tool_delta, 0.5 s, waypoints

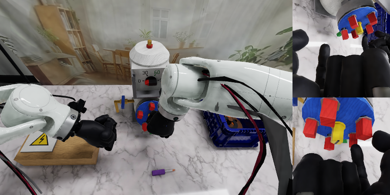R 73 458 315, 33 65 69, 59 -71 38, 26, tips -16 -140 197, -5 -167 190, -30 -138 95, -13 -136 83, 2 -128 80. L -133 445 271, -1 69 72, 92 30 -27, 29, tips -34 149 186, -23 175 182, -29 139 86, -18 136 76, 1 130 70. Camera 624, 0 73 68, 100 0 0

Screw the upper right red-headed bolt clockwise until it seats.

R510504516500500500503t501499500l500500500 L500500500500500500504t501501500i500499500l500500500
